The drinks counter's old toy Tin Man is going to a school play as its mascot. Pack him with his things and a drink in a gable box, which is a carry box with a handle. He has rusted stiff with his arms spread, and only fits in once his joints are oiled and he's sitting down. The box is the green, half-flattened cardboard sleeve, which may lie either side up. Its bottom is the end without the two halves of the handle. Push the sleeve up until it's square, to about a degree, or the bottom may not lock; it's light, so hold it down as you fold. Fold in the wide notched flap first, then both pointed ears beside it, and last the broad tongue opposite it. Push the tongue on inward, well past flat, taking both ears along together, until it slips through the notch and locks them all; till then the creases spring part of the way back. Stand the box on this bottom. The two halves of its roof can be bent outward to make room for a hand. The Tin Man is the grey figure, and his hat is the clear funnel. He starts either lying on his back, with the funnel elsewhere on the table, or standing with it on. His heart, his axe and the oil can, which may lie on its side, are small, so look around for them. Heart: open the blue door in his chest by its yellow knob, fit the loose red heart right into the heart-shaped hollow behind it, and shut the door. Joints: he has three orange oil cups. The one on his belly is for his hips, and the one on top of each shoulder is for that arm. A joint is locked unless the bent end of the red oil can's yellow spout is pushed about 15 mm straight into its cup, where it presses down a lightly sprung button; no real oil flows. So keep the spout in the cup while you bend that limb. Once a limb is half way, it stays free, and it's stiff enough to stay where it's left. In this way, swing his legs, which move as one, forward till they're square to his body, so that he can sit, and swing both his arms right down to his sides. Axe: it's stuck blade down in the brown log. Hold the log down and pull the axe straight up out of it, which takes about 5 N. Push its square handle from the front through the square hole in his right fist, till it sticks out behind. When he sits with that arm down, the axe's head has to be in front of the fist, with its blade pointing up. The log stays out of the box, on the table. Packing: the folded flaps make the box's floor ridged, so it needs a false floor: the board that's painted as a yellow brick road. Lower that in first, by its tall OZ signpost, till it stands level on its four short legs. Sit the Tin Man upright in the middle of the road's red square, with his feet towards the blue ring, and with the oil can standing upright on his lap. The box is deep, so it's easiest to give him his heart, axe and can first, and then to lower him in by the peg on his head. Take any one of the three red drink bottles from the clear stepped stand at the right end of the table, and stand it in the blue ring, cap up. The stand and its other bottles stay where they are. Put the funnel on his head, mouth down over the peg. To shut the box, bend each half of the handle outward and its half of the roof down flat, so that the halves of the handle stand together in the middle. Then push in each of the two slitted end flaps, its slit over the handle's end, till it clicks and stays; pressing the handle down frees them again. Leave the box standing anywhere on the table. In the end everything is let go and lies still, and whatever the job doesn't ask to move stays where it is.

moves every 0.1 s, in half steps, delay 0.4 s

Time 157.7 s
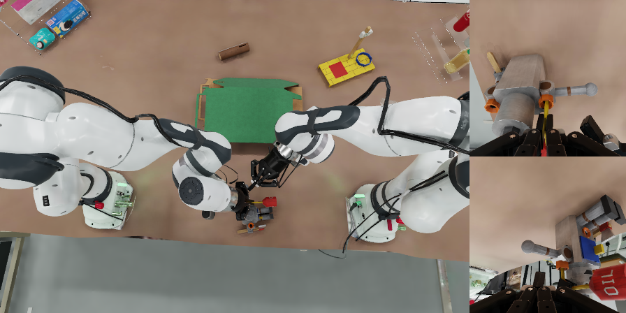C575 R514747285441559444569500428000e615613287 L515748273546589501498500600006e406616293

L497502497
L497502497
L497502497
R495512496500496500500 L497502497
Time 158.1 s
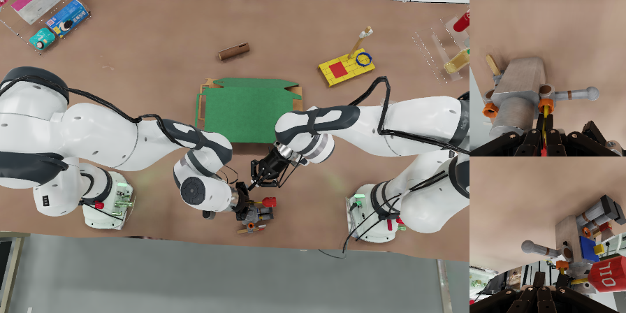C575 R514747285441559444569500428000e614613287 L515749273545589501498500600006e407616293

R490522493500492500500 L497502497
R486534492500488500500 L497502497
R482540490498486499500 L497502497
R488542493498488499500 L497502497
R493538495498490499500 L497502497
R498536495498494499500 L497502497
R500532496 L497502497
R500530496
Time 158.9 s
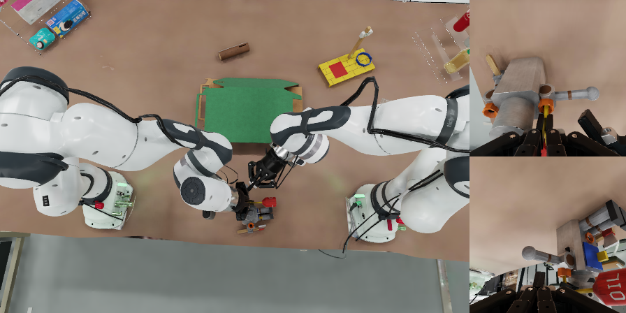C575 R511751285444559442572501430000e609615289 L515749273545589501498500600006e407616293

R498532495
R500534491
R499536487
R501534487
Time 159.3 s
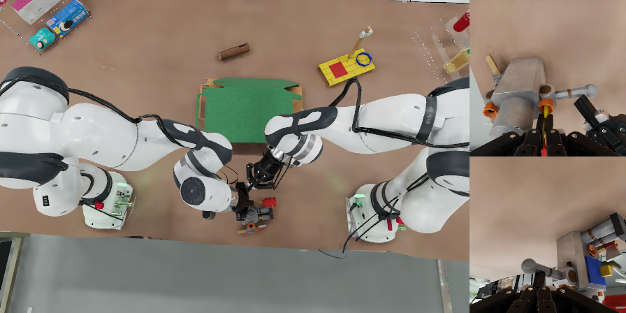C575 R511757284446560441573500432000e604618292 L515749272545589501499500600006e407616293

R501530487
R503528488
R503524488
R504528486
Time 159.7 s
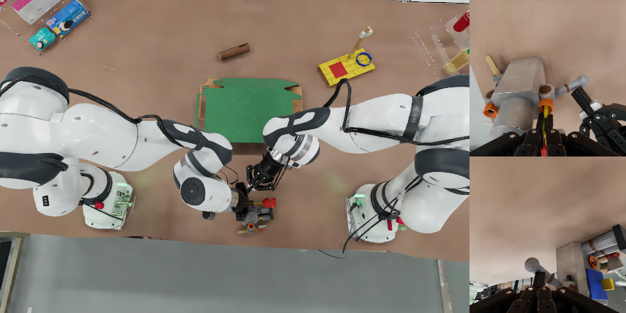C575 R512762283445560441573500432000e600620294 L515749272545589501499500600006e407616293

R507532484
R505524485
R503520479
R500514476
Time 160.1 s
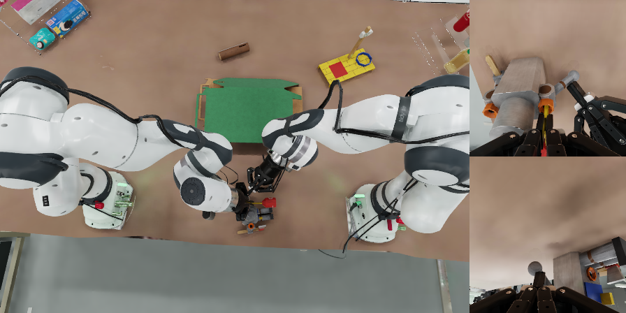C575 R513767283446560441573500432000e597622295 L515749272545589501499500600006e407616293

R497506477
R498504475
R499500473
R499500473
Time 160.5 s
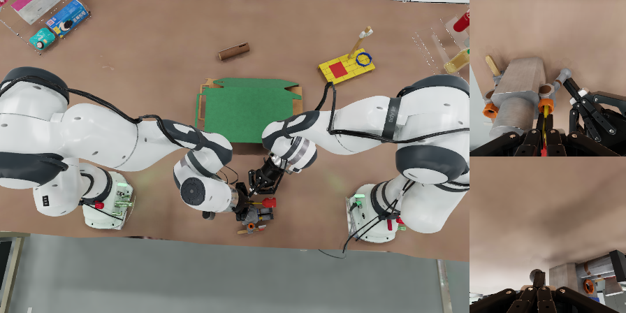C575 R514771281445560441573500432000e594624296 L514749272545589501499500600006e407616293

R501498472
R502498470
R503496473
R504496480
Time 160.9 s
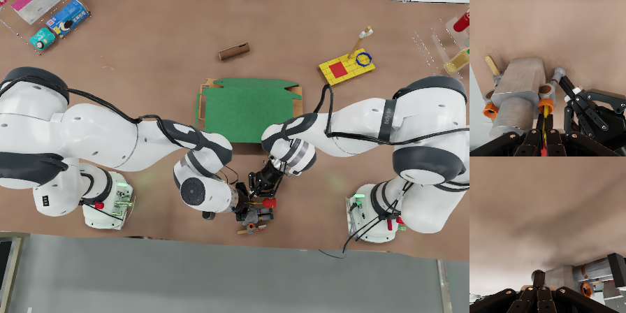C575 R514772279445559441573500432000e593624296 L514749272545589501499500600006e407616293

R505496485
R505496489
R505496489
R505496489
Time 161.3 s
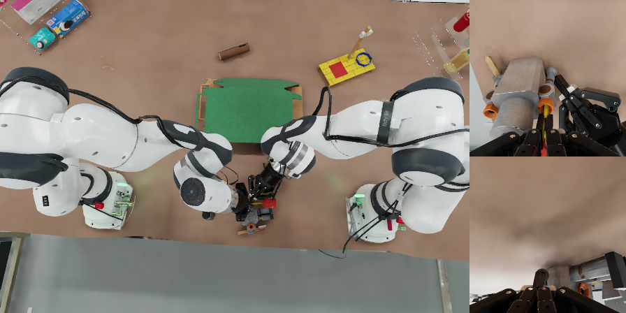C575 R514772276445559440574500432000e593625295 L514749272545589501499500600006e407616293

R507496490
R506496492
R504496495
R505494498 L498502504
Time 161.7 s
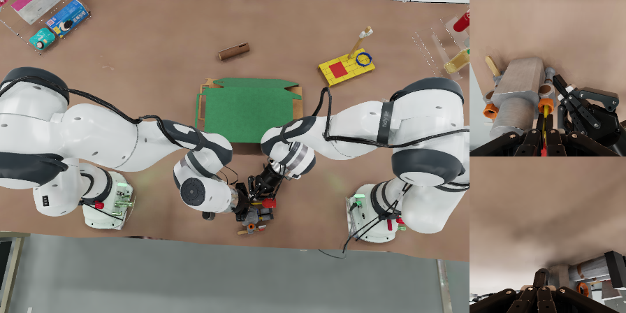C575 R514772276445559440574500432000e593625295 L514749272545589501499500600006e407616293

R505494498 L498502504
R505494498 L498502504
R505494498 L498502504
R505494498 L498502504
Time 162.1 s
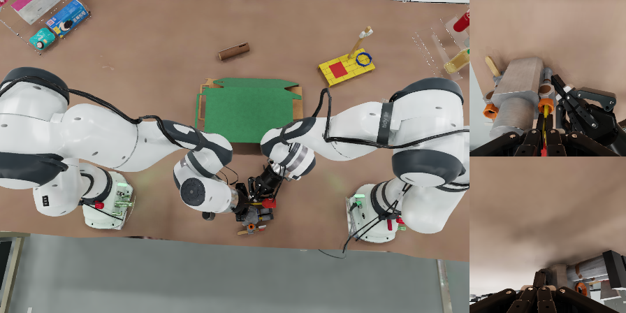C575 R514772275445559440574500432000e593625295 L514749272545589501499500600006e407616293

R505494498 L498502504
R505494498 L498502504
R505494498 L498502504
R505494498 L498502504
R502496501 L498502504
R498496504 L498502504
R496498505 L498502504
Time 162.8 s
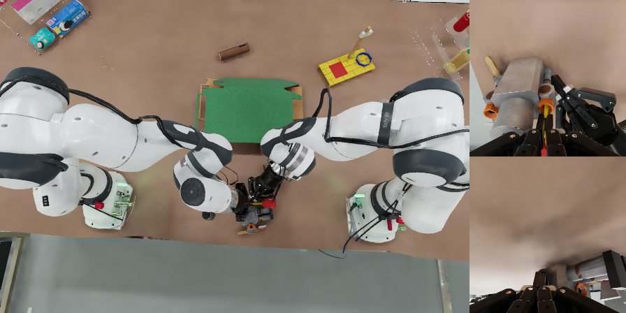C575 R514772275445559441574500432000e593624295 L514749272545589501499500600006e407616293

R496498505 L498502504
R496500505 L498502504
R496500505 L498502504
R496500505 L498502504
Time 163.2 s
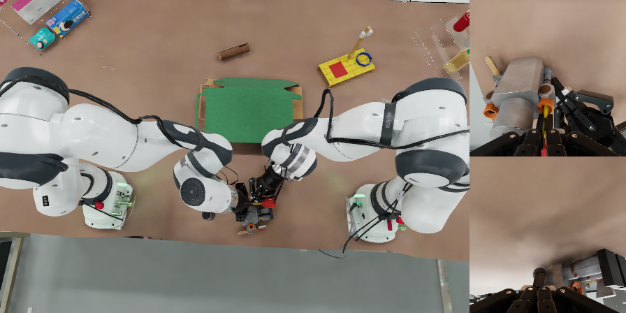C575 R515772274446559441574500433000e594624295 L514749272545589501499500600006e407616293

R496500505 L498502504
R496500505 L498502504
R496500505 L498502504
R510486528487512490500 L498502504
R523474552476524481500 L498502504
R538468558459540469500 L498502504
R549464552447548462500 L498502504
R560466537439554456500 L498484504
R564470524435554454500 L498468504
R566472514431554453500 L498450504
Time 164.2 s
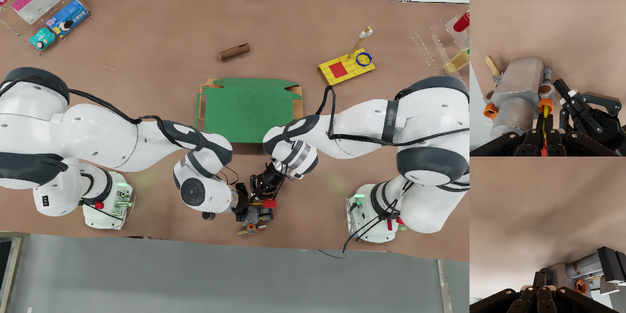C575 R516771280444559442566490426000e596623296 L514749272545589501499500600006e407616293

R567472507431552453500 L498434505
R567472505429552452500 L499436506
R567472505429552454500 L499446508502504495494
R567472505427552453500 L498458510503502493494
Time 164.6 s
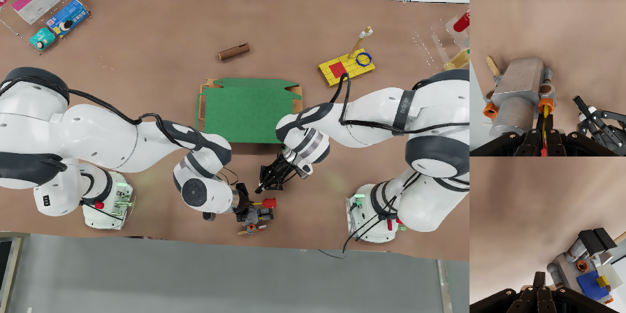C575 R525768286439555442537455419000e601621298 L514749271543590501497501600006e406616293

R567474507427550453500 L500466509502502495494
R566474509426548455500 L501470507502502495494
R565476511426548455500 L502470510502502495494
R564476513424546454500 L503470508502502495494
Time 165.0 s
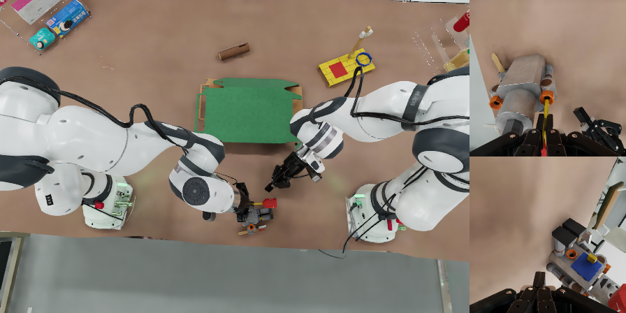C575 R534766287436550442501425434000e606619300 L514745271542591500497501600006e403615292

R563478515424546454500 L503470508502502495494
R544480510444532469500 L505470509502502495494
R524482506466518483500 L505470509502502495494
R507484499481508494500 L505470509501502494494
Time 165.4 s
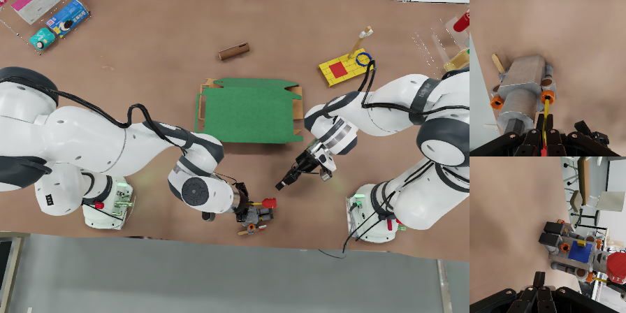C575 R544764289432546442468411467000e609618302 L514745271542591501497501600006e402614292

R502486495488502497500 L505470509501502494494
R500486496490500498500 L505470509501502494494
R500486496492498499500 L505470509503502493494
R499486497492498499500 L505470509503502493494
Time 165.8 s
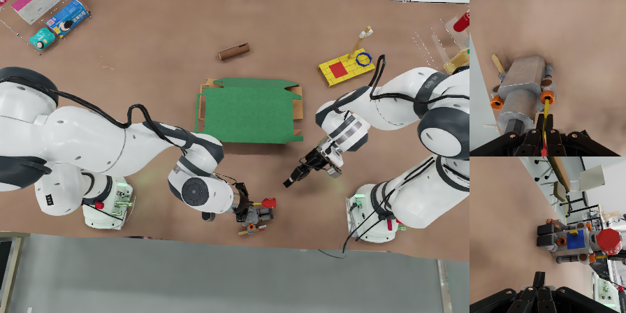C575 R550764291430543443454412491000e611618304 L514745271542591501497501600006e402614292

R499486497494498499500 L505470509503502493494
R499486497493498501500 L505470509503502493494
R499486497493498501500 L505470509501502492494
R499488497493498501500 L505470509501502492494
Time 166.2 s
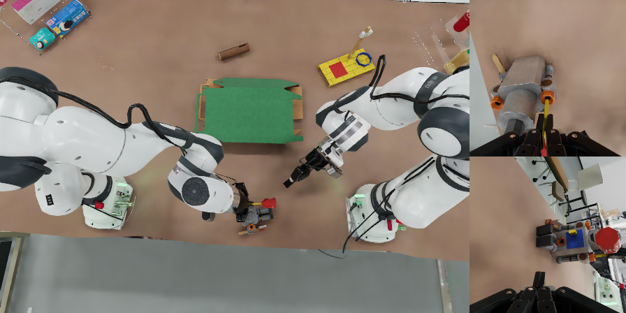C575 R550764291430543443453412492000e611618304 L514745271542591501497501600006e402614292

R501488498494498499500 L505470509501502492494
R501488498494498499500 L505470509501502492494
R501488498494498499500 L505470509501502492494
R501488498494498499500 L505472509501502494494
R501488498494498499500 L503478508
R500490500 L501488507
R497494501 L499494502
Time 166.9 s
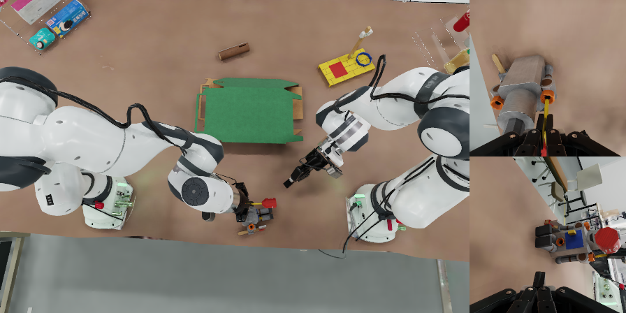C575 R549763291430542443453412493000e612618304 L514744271543590501498500600006e401614292

R497496501
hold
hold
L503498497
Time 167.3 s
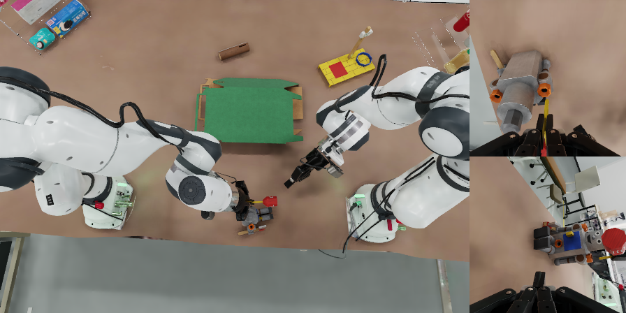C575 R550762291430541441453412495000e612618304 L514741272544590502498499600006e399613291

hold
hold
hold
hold
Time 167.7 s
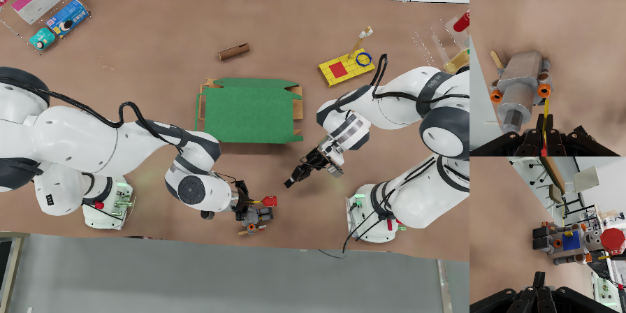C575 R550762291430541441453412495000e612618304 L514741272544590501498500600006e399613291

hold
hold
hold
hold
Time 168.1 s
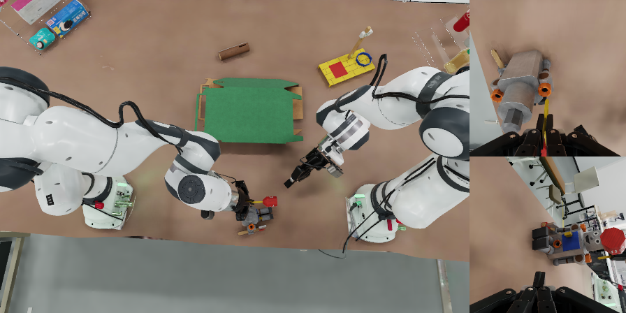C575 R550762291430541441453412495000e612618304 L514741272544590501498500600006e399613291

R509476480507478503500
R516448459515454506500
R521434442521432511500
R521428433526420516500
R524432425527412518500
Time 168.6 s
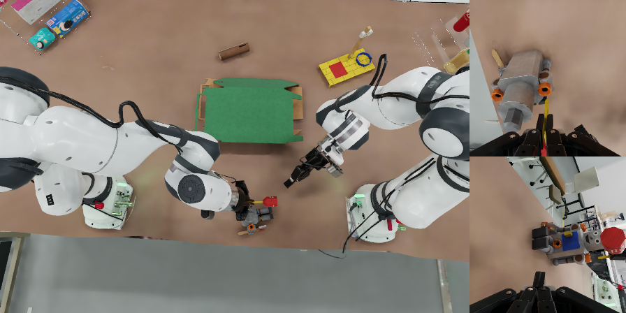C575 R550761290432541439453412493000e613617302 L514741272545590501498500600006e399613291

R526440420527410518500
R527448418526408520500
R527452418523408521500
R529452419523406523500
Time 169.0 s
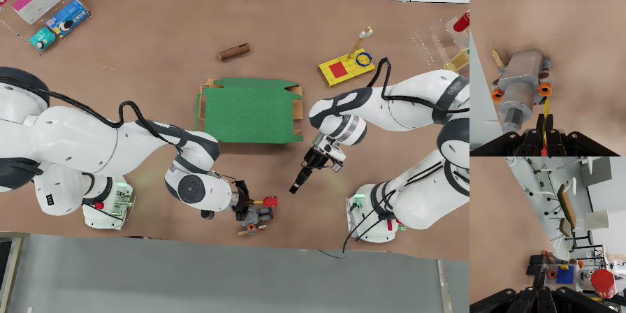C575 R555752281457544422467411468000e618614295 L514741272545590501498500600006e399613291

R528454421519406526500
R528456421517404527500
R529458419514404528500
R530464417511402529500
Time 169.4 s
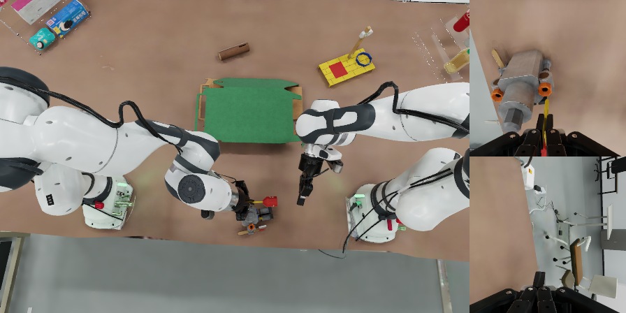C575 R560745269493552415496415448000e622611287 L514741272545590501498500600006e399613291

R531468415509402530500
R531478415505400528500
R530484412504400526500
R525502413502400525500
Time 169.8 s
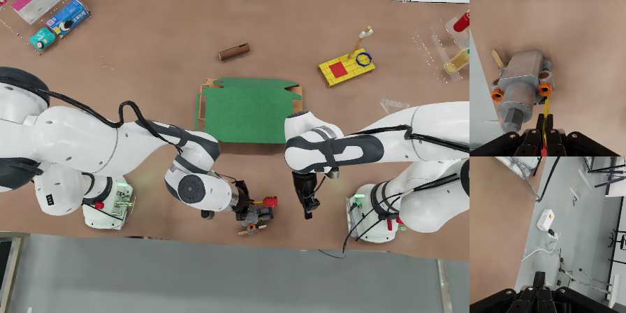C575 R564739257527561425531421447000e625610280 L514741272545590501498500600006e399613291

R521514413501400522500
R497532422497398521500
R470548430496398518500
R434560445495398517500
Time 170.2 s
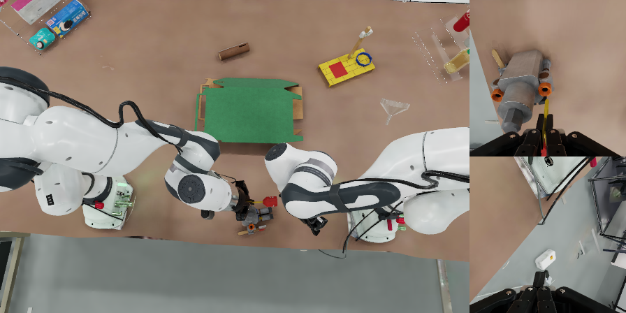C575 R569736244551570450563430466000e626610275 L514741272545590501498500600006e399613291

R413564453492400514500
R400562463492400509500
R394560467490400507500
R393558471491400505500
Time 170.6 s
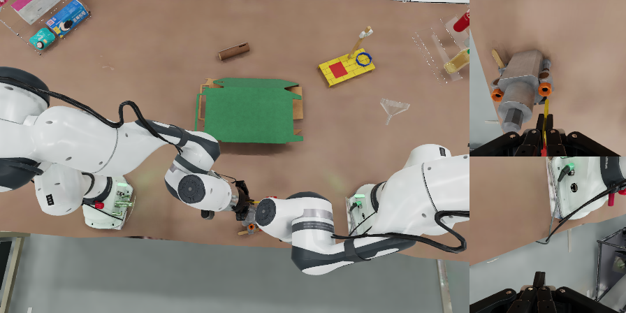C575 R570739236560578484579439500000e619612272 L514741272545590501498500600006e399613291

R396554472492398503500e381562492
R400550474493398501500e398560488
R405546474495398498500
R407544477497398497500
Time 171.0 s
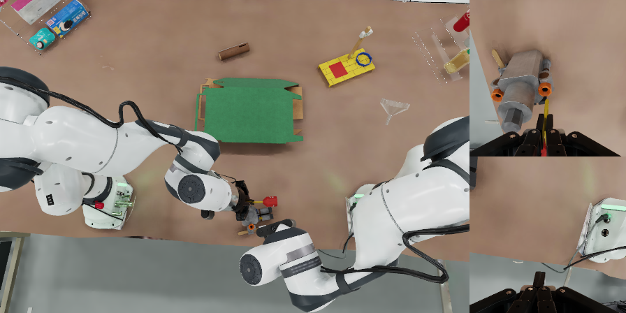C575 R556746236554582517574444538000e604617271 L514741272545590501498500600006e399613291

R409544478500398496500
R415548480501398494500
R417552481502398495500
R421562485502396495500
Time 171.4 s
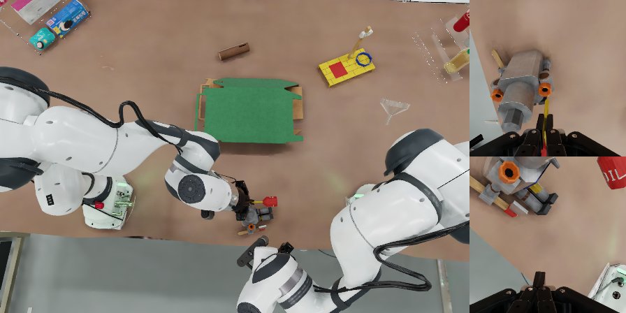C575 R540752236534584543548445568000e593623268 L514741272544590501498500600006e399613291

R426570489504396495500
R441594509503410493500
R455614528503424493500
R478594521500450489500
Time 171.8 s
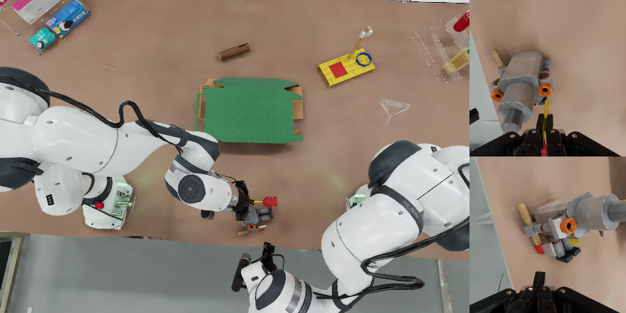C575 R525757237505580559512441580000e587627265 L514741272544590501498500600006e399613291

R499566506497470488500
R510538487495482487500
R510518476494488489500
R512514477493490490500
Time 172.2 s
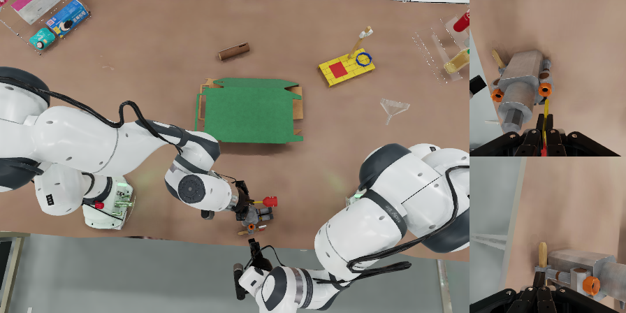C575 R514768243480576561483436575000e584630265 L514741272544590501498500600006e399613291

R512514477493490490500
R512514477493490490500
R512514477493490490500
R512514477493490490500
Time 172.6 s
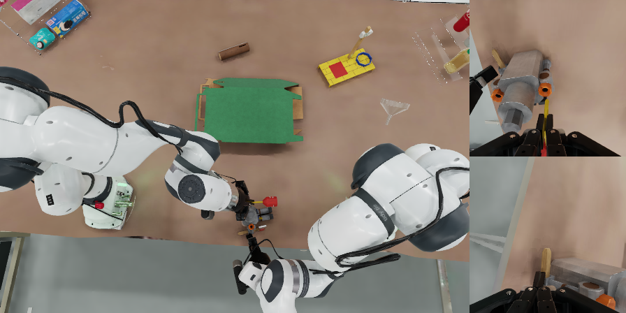C575 R514771244479576561480436574000e582632265 L514741272544590501498500600006e399613291

R512514477493492490500
R514512482495494491500
R514510489496496494500
R513510490498498495500
R513508490
R512508492
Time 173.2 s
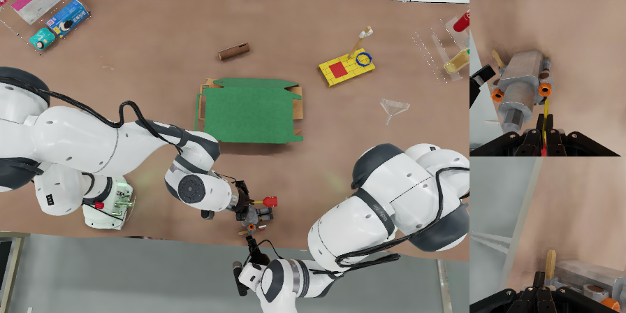C575 R513772242479578559476437574000e582632265 L514741272544590501498500600006e399613291

R512508492
R512508492
R511508494
R511508494
R511508494
R510506493
R510506493
R510506493
R507506494
R507506494
R507506494
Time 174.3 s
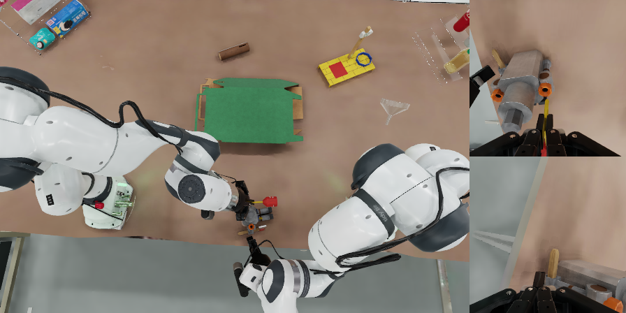C575 R514773242479578559475437574000e582632265 L514741272545590500498500600006e399613291

R507506494
R507506494
R506504496
R505504498
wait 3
R500502504
R498504510
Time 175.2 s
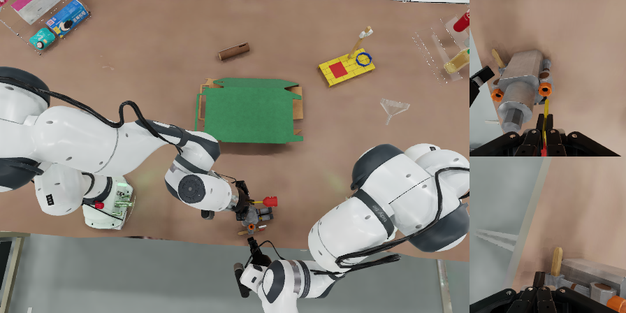C575 R515773241479579558474438574000e582632265 L514741272545590500498500600006e399613291

R498506514
R496510520
R495508522
R491506525
R491504525
R491502526
R491502526
R489500526
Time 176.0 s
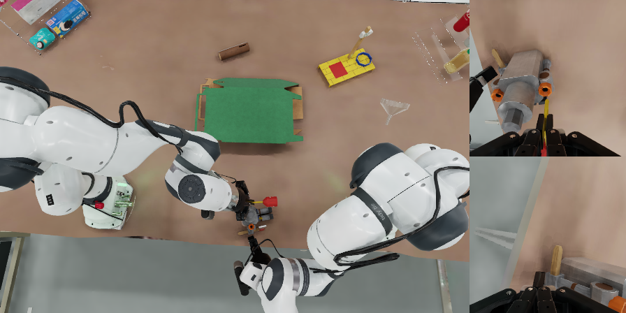C575 R515774243481579558474439575000e581632266 L514741272545590500498500600006e399613291

R488498527
R487496529
R487494525
R489494521
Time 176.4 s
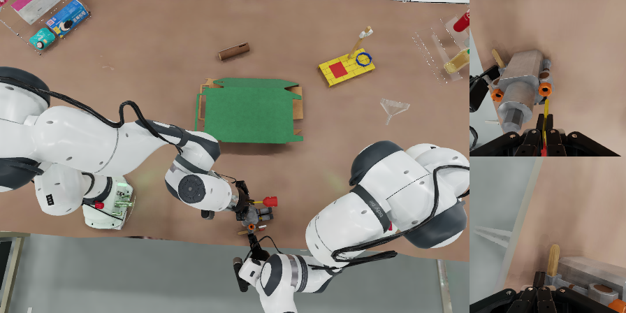C575 R515775245482579558474439575000e581632267 L514741272545590500498500600006e399613291

R489492515
R490492513
R490492513
R490492513
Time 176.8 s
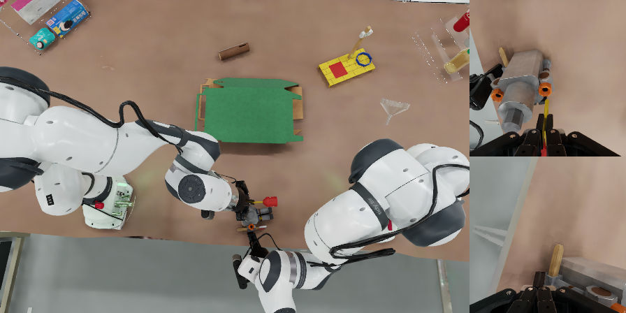C575 R515776247482580558474439575000e581632268 L514741272545590500498500600006e399613291

R490492513
R493492512
R496492509
R498492505
R498494504
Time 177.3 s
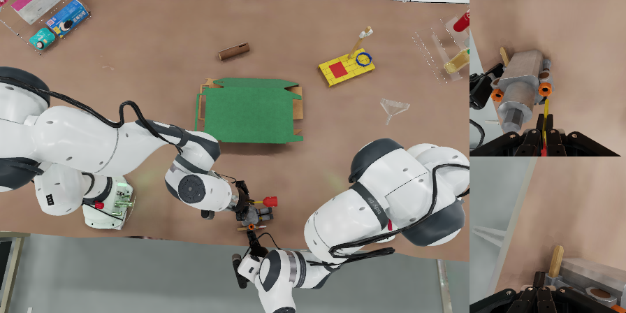C575 R514776248481579558474439575000e581632268 L514741272545590500498500600006e399613291

R498496504
R498498504
R500498504
R500498504
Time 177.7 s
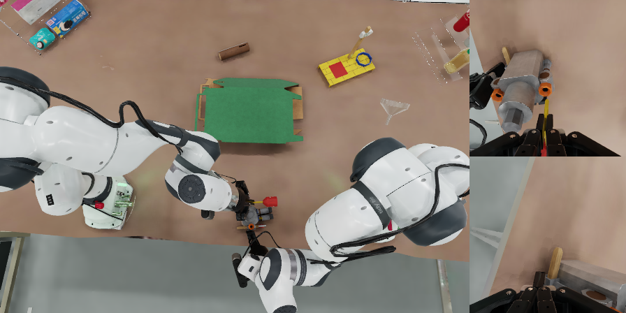C575 R514775248480579558474439575000e582632268 L514741272545590500498500600006e399613291

R528468482505498509500 L508470501498486505494
R553440458511496516500 L519438502493474510494
R600428467521492531500 L520434500489456521494
R634424484531488544500 L515438500485442529494
R655432520538486554500 L512452497480436535494
R660438548538484558500 L515464496475430537494
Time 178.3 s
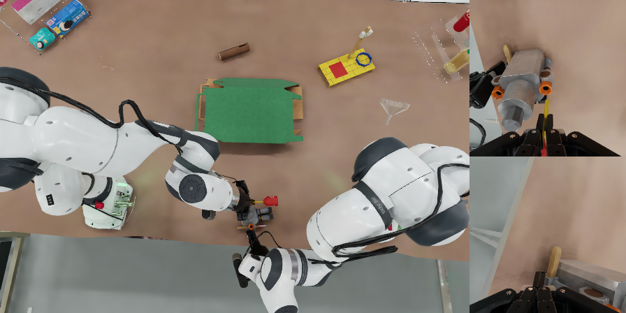C575 R515773247478579558474438574000e585630266 L516739272543590500493503600006e399613291

R633440584534484556500 L519478491470428539494
R604438611531484553500 L526490485465428541494
R592454625520488539500 L533500484459430543494
R592470625511494525500 L537506486457432543494
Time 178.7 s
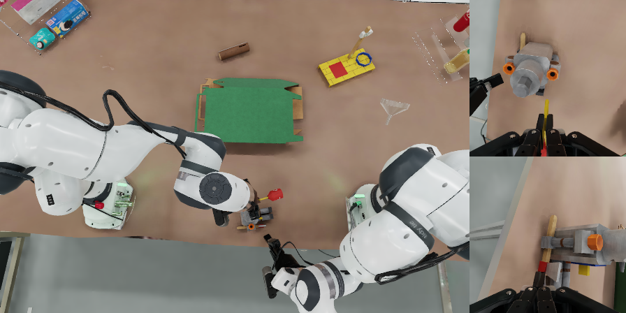C575 R536765246459562567484423562000e595623261 L519731273528596503463508592006e398613290

R562476584506496516500 L540510489453434543494
R530478541501496512500 L539510486450436544494
R505482504499496508500 L537512486447438542494
R495488487498498505500 L538512484445440541494
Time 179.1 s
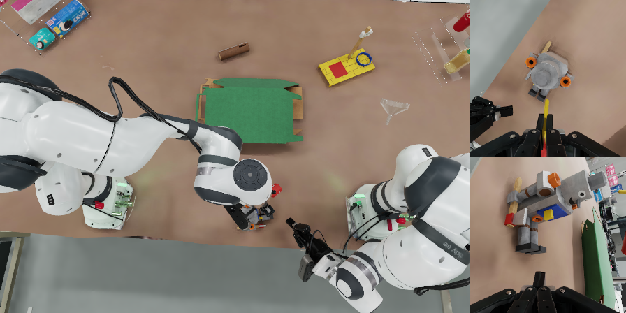C575 R554761264445544571495414551000e604619258 L522728271510599490432514572006e405616293

R495494482 L534514482442444538494
R496498483 L531516479438446536494
R498498484 L523518477435448533494
R498498484 L518520475432450531494
